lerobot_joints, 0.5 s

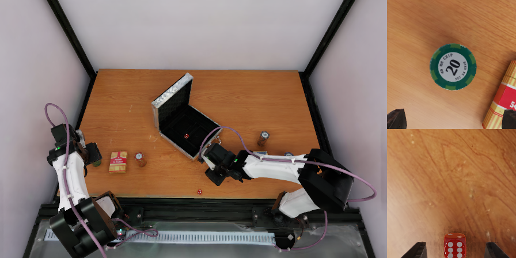R joints 57 83 37 -20 2 3, 170 -58 40, 26 32 -91, 79 -61 1, 33. L joints 32 56 39 -49 1 2, 194 419 117, 36 19 -91, 48 -88 1, 58. Camera -175 4 934, 52 1 -85, 1 -100 -1
{"right_j1.pos": 57.3, "right_j2.pos": 82.8, "right_j3.pos": 36.9, "right_j4.pos": -19.7, "right_j5.pos": 1.9, "right_j6.pos": 3.4, "right_grip.pos": 38, "left_j1.pos": 31.9, "left_j2.pos": 56.2, "left_j3.pos": 39.3, "left_j4.pos": -48.7, "left_j5.pos": 1.1, "left_j6.pos": 2.5, "left_grip.pos": 66}

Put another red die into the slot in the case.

{"right_j1.pos": 57.0, "right_j2.pos": 86.5, "right_j3.pos": 34.9, "right_j4.pos": -14.6, "right_j5.pos": 1.1, "right_j6.pos": 2.9, "right_grip.pos": 39, "left_j1.pos": 31.9, "left_j2.pos": 56.2, "left_j3.pos": 39.3, "left_j4.pos": -48.7, "left_j5.pos": 1.1, "left_j6.pos": 2.5, "left_grip.pos": 66}
